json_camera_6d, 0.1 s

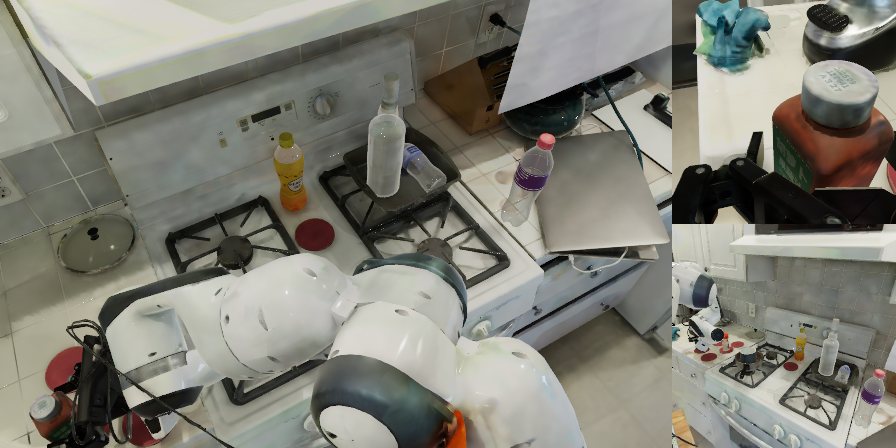R -469 325 851, -90 40 19, -22 -77 60, 86. Camera 959, 0 -61 -79
{"arm": {"position": [-0.469, 0.325, 0.851], "rotation": [-0.383, -0.495, -0.780, -0.216, -0.773, 0.596], "gripper": 0.086}}

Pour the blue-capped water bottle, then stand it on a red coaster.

{"arm": {"position": [-0.441, 0.313, 0.844], "rotation": [-0.381, -0.495, -0.781, -0.217, -0.774, 0.595], "gripper": 0.066}}
